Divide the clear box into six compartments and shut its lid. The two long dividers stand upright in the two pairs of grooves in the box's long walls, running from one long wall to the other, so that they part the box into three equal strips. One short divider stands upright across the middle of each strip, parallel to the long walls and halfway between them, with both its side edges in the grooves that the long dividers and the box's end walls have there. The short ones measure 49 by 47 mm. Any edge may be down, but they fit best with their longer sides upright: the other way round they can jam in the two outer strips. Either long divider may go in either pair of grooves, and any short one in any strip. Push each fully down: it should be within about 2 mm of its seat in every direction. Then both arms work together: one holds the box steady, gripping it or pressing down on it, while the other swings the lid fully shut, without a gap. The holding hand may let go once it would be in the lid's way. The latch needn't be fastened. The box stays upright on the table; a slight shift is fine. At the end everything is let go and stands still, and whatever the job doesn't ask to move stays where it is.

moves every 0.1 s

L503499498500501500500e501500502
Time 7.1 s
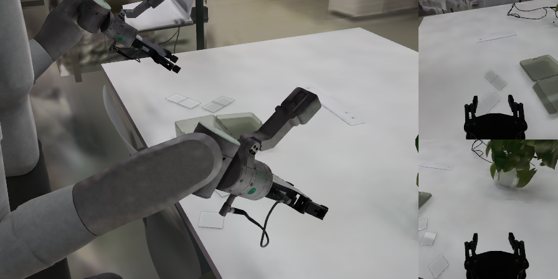C531 R541619401564560548559501420070e427610361 L478621559581558514515502401070e371614504

L512497491500505499500e504499506
L524493481501510498500e507497512
L534490472501515497500e511496519
L539489464502519497500e514493524
L541490458503521497500e516490529
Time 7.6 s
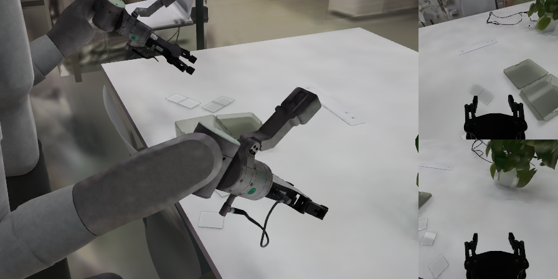C531 R541619401564560548559501420070e427610361 L492617546584554495492504400070e375612512

L540492453503524498500e518487533
L535496453504525500500e520483536
L528501456505525502500e520478538
L519507462505524504500e519474538
L510513473506522506500e516470538
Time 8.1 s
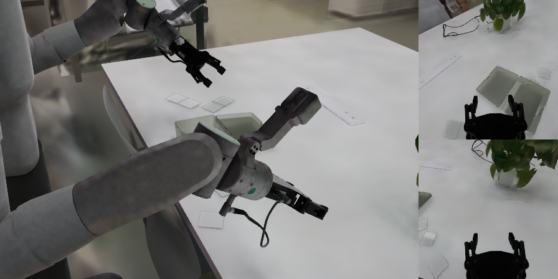C531 R541619401564560548559501420070e427610361 L506618523574557463450508414070e384602530

L502518486506519507500e513467537
L494522501506516508500e510464535
L487525516506513510500e507462533
L481524531506509511500e503461530
L477521543506505510500e499461527
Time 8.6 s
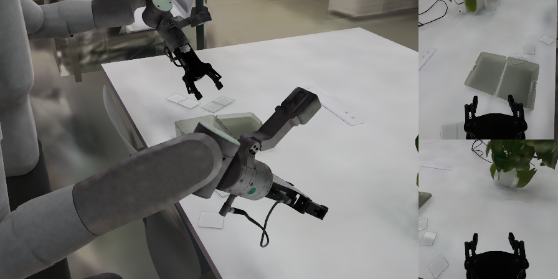C531 R541619401564560548559501420070e427610361 L501629527553570452429505430070e388584546

L473518552506502510500e495462523
L470514558505499509500e493463520
L469508561504497508500e490466516
L467504561504495507500e489470513
L469500556503494505500e488474510
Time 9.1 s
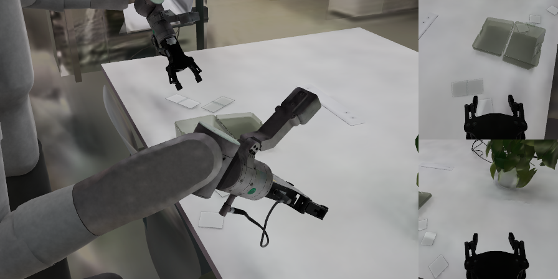C531 R541619401564560548559501420070e427610361 L486634554544579458431500428070e384568555

L471499549502494504500e488479507
L475498541502495503500e490484505
L481498530502496502500e492488503
L489498517e495493502
L495499507e498497501
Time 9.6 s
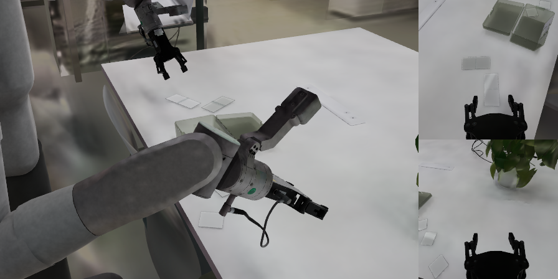C531 R541619401564560548559501420070e426610361 L476633569544582463436499423070e380561557

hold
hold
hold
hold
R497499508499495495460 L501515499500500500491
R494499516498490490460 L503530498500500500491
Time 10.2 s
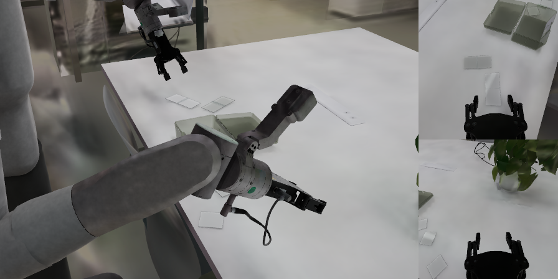C531 R541618403565557550563496423049e425609361 L477636570544582463436500423065e381562557

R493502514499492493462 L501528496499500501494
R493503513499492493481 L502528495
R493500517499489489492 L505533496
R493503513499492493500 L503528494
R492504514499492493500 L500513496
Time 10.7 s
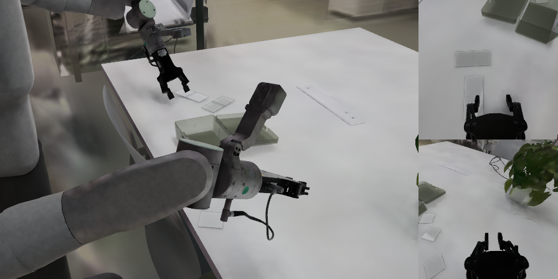C531 R538617411565548560573483434021e420609360 L478649568544582462436499423062e386567555

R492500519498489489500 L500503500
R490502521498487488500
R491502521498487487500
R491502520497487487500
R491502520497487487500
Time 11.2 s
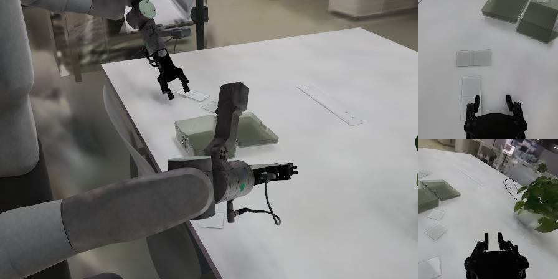C531 R533616422559535573580462453021e418608357 L478649568544582463436499423062e386567555

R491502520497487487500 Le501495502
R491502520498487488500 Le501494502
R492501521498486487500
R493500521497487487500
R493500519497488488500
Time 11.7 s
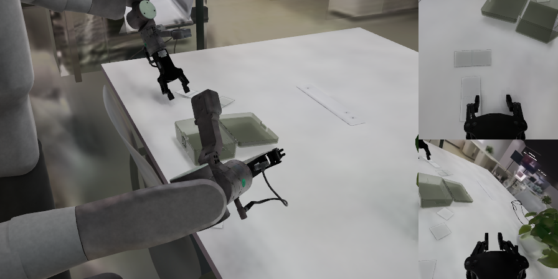C531 R528616433547525585577442474021e422607355 L478649568544582462436499423062e386566555

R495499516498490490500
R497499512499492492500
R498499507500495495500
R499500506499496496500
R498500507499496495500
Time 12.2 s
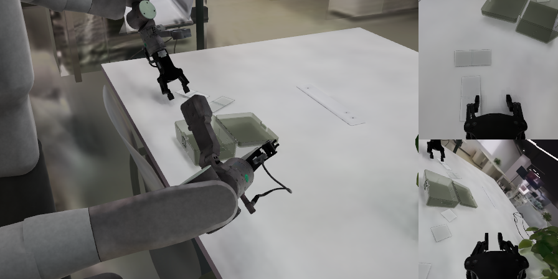C531 R526616438540521589572433484021e425607354 L478649568544582462436499423062e386566555

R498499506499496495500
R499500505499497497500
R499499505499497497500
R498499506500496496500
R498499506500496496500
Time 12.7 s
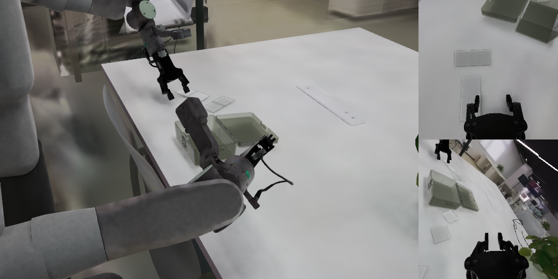C531 R525616441535520592568428489021e428607355 L478649568544582462436499423062e386566555

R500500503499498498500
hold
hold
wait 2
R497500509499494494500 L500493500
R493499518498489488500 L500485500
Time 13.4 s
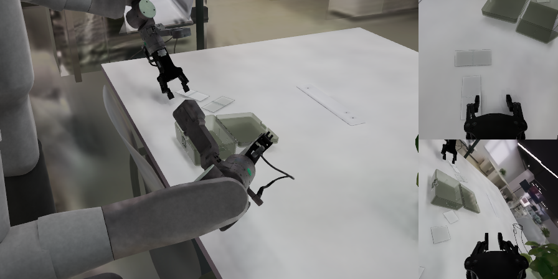C531 R524616444530519593564423495021e430607355 L478648568544582463436499423062e387565555

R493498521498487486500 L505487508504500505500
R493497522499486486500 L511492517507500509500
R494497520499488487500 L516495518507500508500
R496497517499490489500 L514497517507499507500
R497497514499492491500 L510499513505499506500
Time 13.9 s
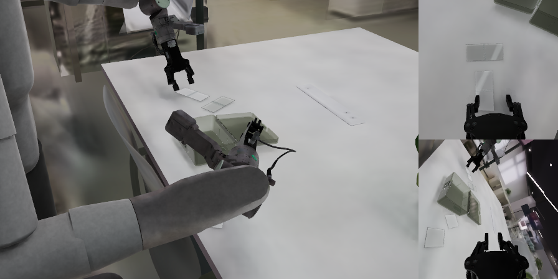C531 R520616454513517598544411510021e439606358 L482645576532591473437499422062e396563554

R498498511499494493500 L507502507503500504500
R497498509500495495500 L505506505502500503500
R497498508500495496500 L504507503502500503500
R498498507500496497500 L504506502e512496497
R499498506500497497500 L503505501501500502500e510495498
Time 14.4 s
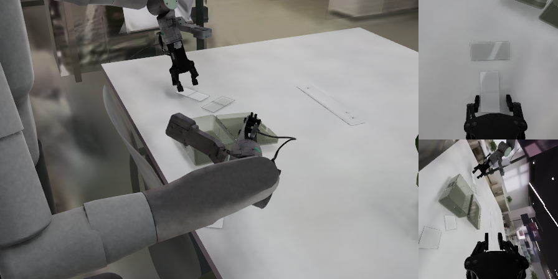C531 R519615457506518598536408514021e444606360 L484648579528593476437499422062e404563552

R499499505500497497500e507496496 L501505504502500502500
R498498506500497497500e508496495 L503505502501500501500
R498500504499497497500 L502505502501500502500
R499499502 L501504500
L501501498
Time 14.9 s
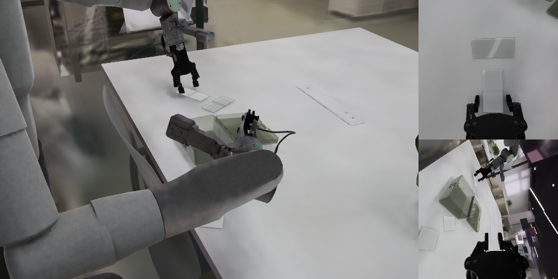C531 R518615459503518598531406516021e446605359 L485650580526594478438499422062e407563550

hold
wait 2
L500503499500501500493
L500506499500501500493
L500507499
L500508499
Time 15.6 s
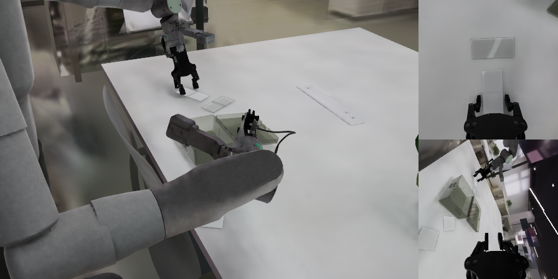C531 R518615459503518598531406516021e446605359 L486651580526594478437499422055e408564550

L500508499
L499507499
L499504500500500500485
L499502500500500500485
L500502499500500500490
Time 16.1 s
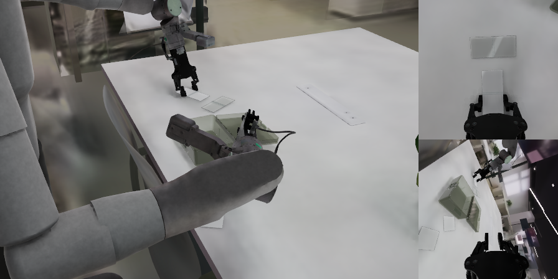C531 R518615459503518598531406516021e446605359 L486653580526594478437499422048e409565549

L500502499500500500493
L499502499500500500493
L499501499500500500493
hold
hold
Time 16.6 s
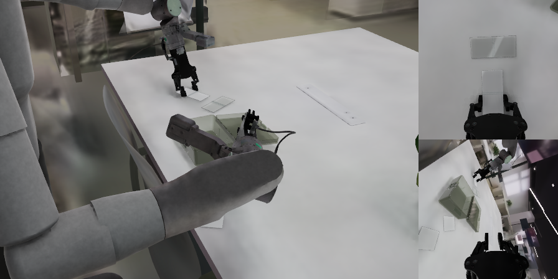C531 R518615459503518598531406516021e446605359 L486653580526594478437500422048e408564549

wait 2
L499492500
L500484500
L504475491500501499490
L507470481499502498490
L508471477498503497490
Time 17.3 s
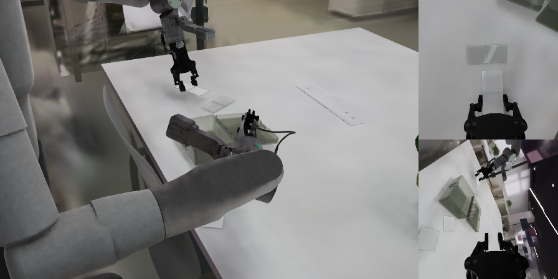C531 R518615459503518598531406516021e447605359 L485645574525594476436498423048e403561553

Re504495491 L510476474498503496490
Re504495490 L510481470498504496490
R500502499 L510483467498504496490
L508487479499502497490e495490503
L507488479499502497490e497490503
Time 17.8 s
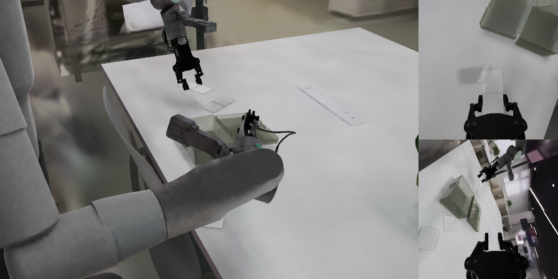C531 R518615459503518598531406516021e448603357 L489638560529591471432498427047e398558555

L507487475499503498490
Re504495491 L509485467498504497490
Re505494490 L507489479499503497490
R498501504499496496500 L507489479498503497490
R496499511499493492500 L509487473498503497490
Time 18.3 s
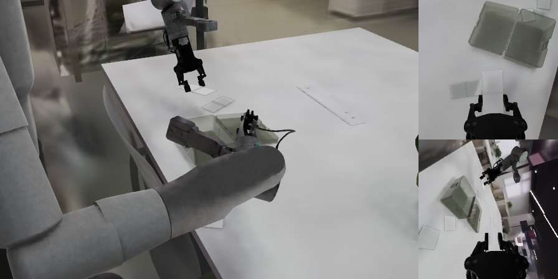C531 R517616460500519598527405518021e450602356 L491634547529590467428498430047e397556556

R495498516500492491500 L510485466498504496490
R497497512501495495500 L508489478498502497490
R497497511500495495500e515491498 L507490479498502498490
R495498513499492492500e519489498 L508489472498503497490
R495500512498491491500 L510487463498504496490
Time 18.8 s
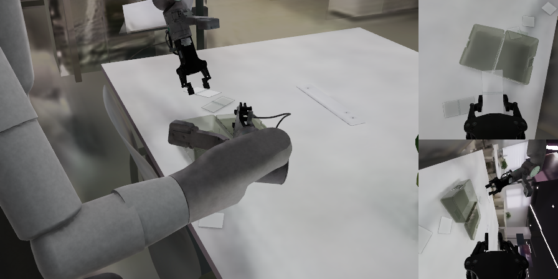C531 R515615467490521597511403522021e456600359 L495630532531587462425498434047e397556555

R498498508500495495500 L507491477499503497490
R496497510500494495500 L507491477498503498490
R494499513499492492500e519488501 L508489471498503497490
R495496516500491491500e523485501 L510487463497504496490
R499500507499495494500 L506491477498503498490
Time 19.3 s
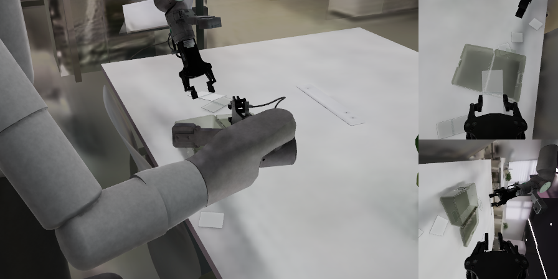C531 R513614472481524595496403524021e464596362 L498626518532584457421499438047e399557555

R499499507499495494500 L506491478499503498490
R495500511499492492500e517488504 L508489471498503497490
R494496515500492493500e520484504 L510487465497504496490
R498499507499495494500 L507491477498502498490
R501500501499498497500 L506492482499502498490
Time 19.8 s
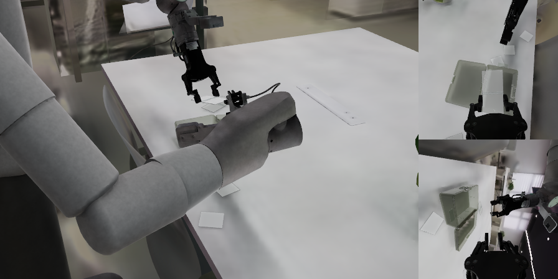C531 R511614477475528593483405524021e470592364 L500623506533582453419499442047e402558553

L506492483499502498490
Re511486489 L505492482499502498490
Re512483487 L505493486
R502503496 L504494489499501498490
L504495491
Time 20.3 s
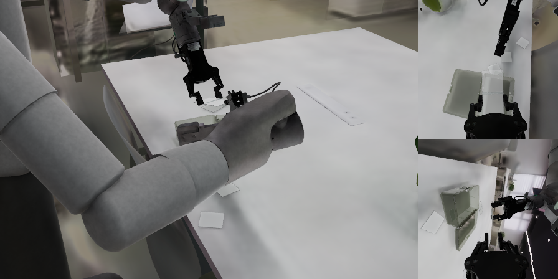C531 R511614477474529592482405525021e473589362 L502621499533581451417500444047e405559552

L503496493
Re511484490 L503495493499501499490
Re512482490 L503495494
R502501497 L504495495
R501499500 L504495495
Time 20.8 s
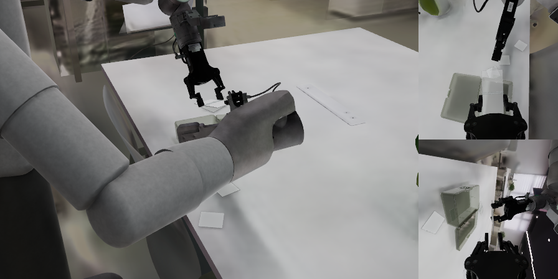C531 R511614477474529592482405525021e475585360 L502620495533580450417500445047e406559552

L503496497
Re507489495 L503496499
Re506490495 L502496500
R501501498 L502496500
L502496500
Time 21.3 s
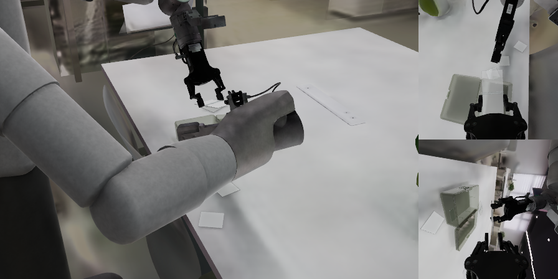C531 R511614477474529592482405525021e476583359 L502620494533580450417500445047e406560552

L503497501
L502497501
L502498501
hold
hold
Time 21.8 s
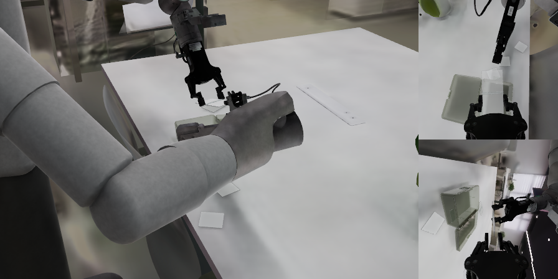C531 R511614477474529592483405525021e476583359 L503619495533580450417500445047e406559552

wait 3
R498501507501500501500
R497502513
R495503515502500501500
R495503513
R495503510e505496504
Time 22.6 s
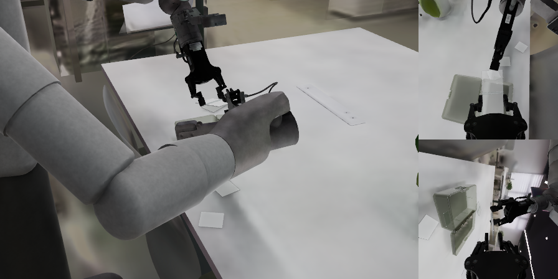C531 R510615482475526593484404522021e477584362 L503619495534580450417501445047e406559552

R496503506e506493502
R499502503
R501501504
R499502506
R497502507
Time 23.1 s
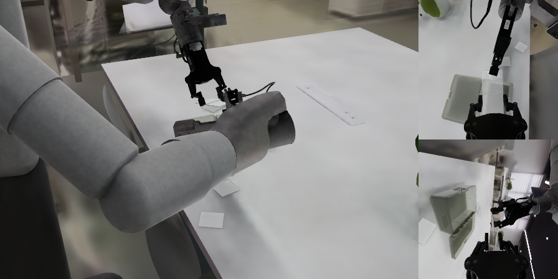C531 R509616484475526593484404523021e478583363 L503619495534580450417501445047e406559552

R497502507
R498502505e505495502
R499501502500499500479e505494501
R501501499500499500479
R502501499500500500489
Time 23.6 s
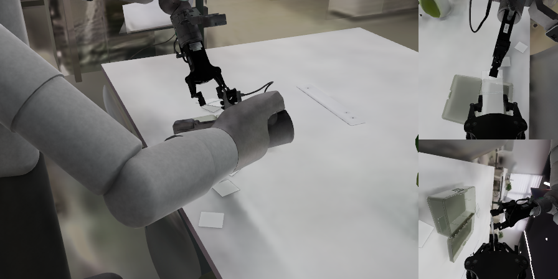C531 R508616486474525593484404522001e479582364 L503619495534580450417501445047e406559552

hold
hold
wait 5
L499500500500501499514
L499500500500501499513
L499500500500500500509
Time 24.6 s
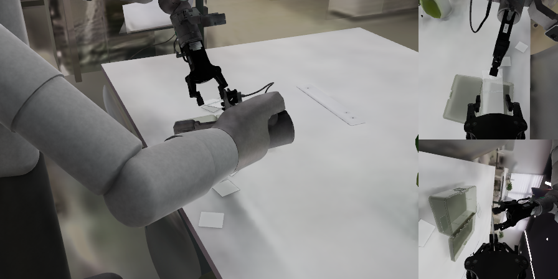C531 R509617486474526593484404522001e479582364 L503619495534580450417501445058e406559552

R499499501
R499499501
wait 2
L500495500
R500499500 L499491502
R500498500495500505499 L498486506500498493500
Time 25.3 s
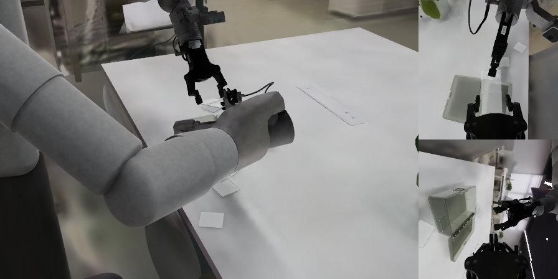C531 R508617486474527593486404524001e480581364 L503617495536579450417503445059e404559552

R500498500489501509499 L498483509500497486500
R502497501487501509499 L492486507500496484462
R501497501487501509499 L488488505499496484462
R502497501487501510499 L484490502499495484473
R503497501487501510499e514480510 L484493501500494484492
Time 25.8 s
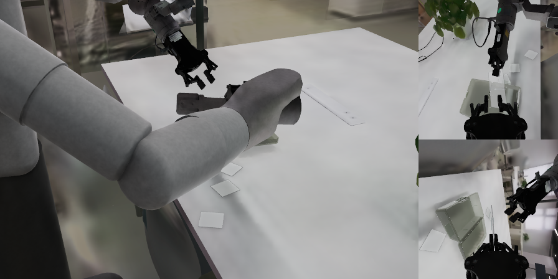C531 R508616486468541585506411545001e484576367 L500609498562564454426527438022e386560557

R504497502487501509499e514480512 L484500497500494485500
R504497502487501508499 L486505496500493486500
R503497502487501509499 L487509495501492487500
R503497502487501510499 L488512494501492487500
R504497502493500505499 L490510494500496493500
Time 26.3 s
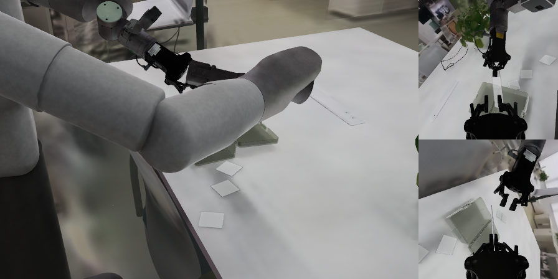C531 R509616486461553575522426563001e489568374 L495610496582545464445545430021e374561557

R503498502494500504499 L492511495500496495500
R501500500491501506499 L497506498501493492500
R502499502492501505499 L494510494500494494500
R502498502496500503499 L495507494500497497500
R502499501495500503499 L497506496500497497500
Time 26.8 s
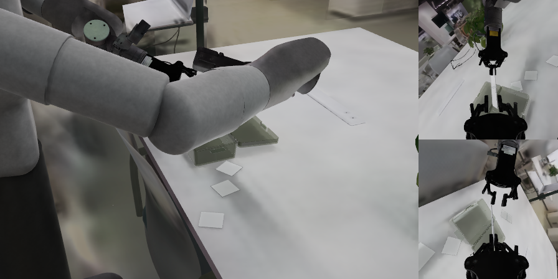C531 R509616486457558569529436571001e490566379 L494613495589536473457551426021e373564556

R501500500494501504499 L499505498501495494500
R502499501494501505499 L497508495501495494500
R502500500493500505499 L497509494500495495500
R502499501496500503499 L497506496500498497500
R501498502 L498504498
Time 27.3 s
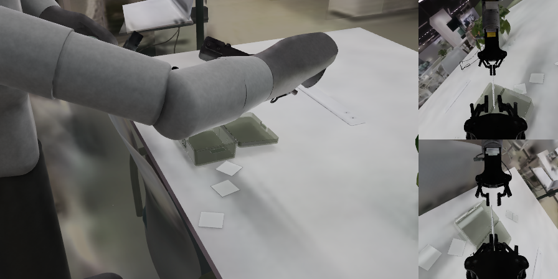C531 R509615487453560564533445576001e491564385 L493614494594528479467556424021e374568555

L500502502
L500502501
L500502501
L500502501
hold
hold
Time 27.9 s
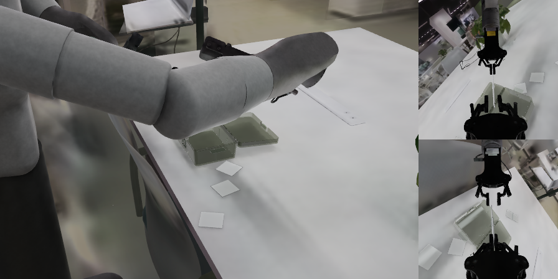C531 R510615487453560564533445576001e491564385 L493615494594528480467556424021e374568554

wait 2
L506502498
L510504496
L511503496499499500500
L510502497
L508500498
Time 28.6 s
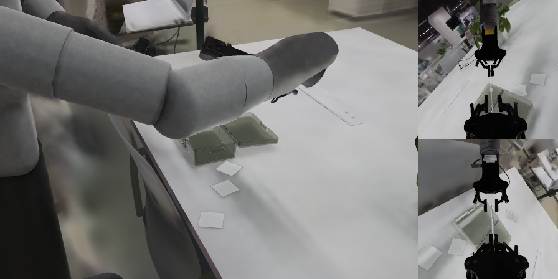C531 R510615487453560564533445576001e491564385 L497617492594529480467555423021e378571553

L507500500
L507500500
L507499500
L507499499
L507499500
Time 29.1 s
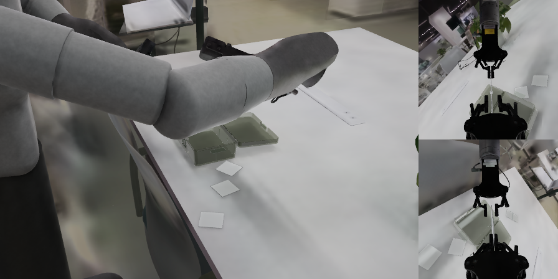C531 R510615487453560564533445576001e491564385 L499618491594528480467555423021e380573553

L505499500500500500479
L503498501500500500479
L502498501500500500489
hold
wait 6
R500500500500500500520
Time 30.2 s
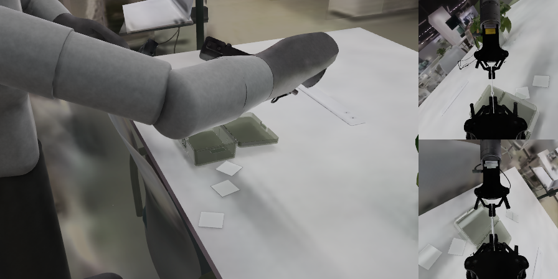C531 R510615487453560564533445576003e491564385 L500618492594529480467555423001e381573553

R500500500500500500520
R500501500500500500516
hold
hold
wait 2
R507492490
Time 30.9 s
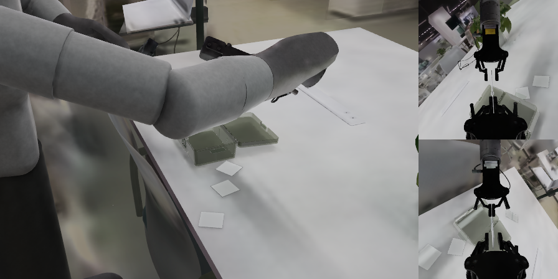C531 R510615486453560564533445576021e491564384 L500618492594529480467555423001e381573553

R513482480
R516482481
R521501491500506497500 L498501503497495503499
R526518497500511497500e501496493 L497502505493489506499
R520519496500509498500e501497494 L497501501494492505499
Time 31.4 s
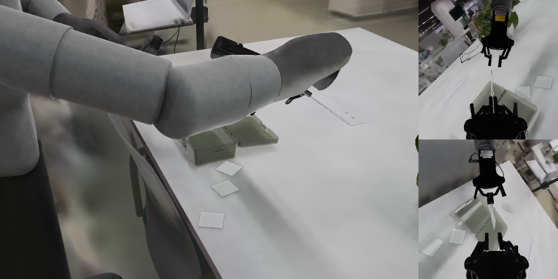C531 R518615482460561569539443573021e492562381 L500618493594532487472549418001e381575552

R522520495499509497500 L497501500495493505499
R526520498501511497500 L496503505493489507499
R519519496500509499500 L497502501494492505499
R520521496500509499500 L497501501495492505499
R525523498500511497500 L496503504493489507499
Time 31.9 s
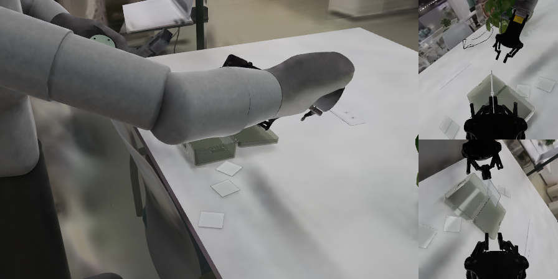C531 R530623482475561575547440564021e491564380 L499619496591542499482537409001e383578550

R518520497500509499500 L497501501494492504499
R505510499500503500500 L497502502494491505499
R500504499 L495504504492488508499
R499501500 L496502503491487508499
L497502504491487508499
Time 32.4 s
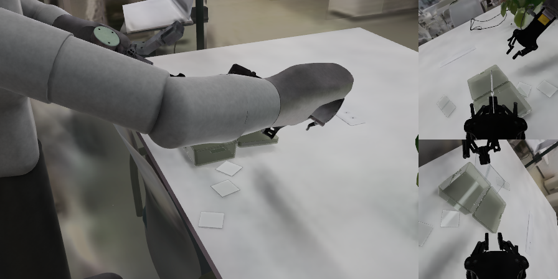C531 R533627481480561576550440562021e490565380 L497621498584553511499523403001e386584547

L497503504491487508499
L497504505491486508499
L496505505491486508499
L497505505491486508499
L497507505491486508499
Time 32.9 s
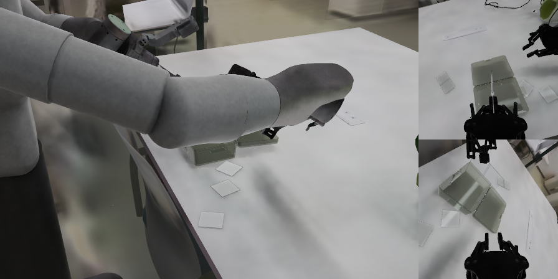C531 R533627481480562576550440562021e490565380 L494623501570568521521508403001e392589541

L497508505491486508499
L498510504494490505499
L501506508500495502499e513480511
L500508505499497502499
L499508503499497502499
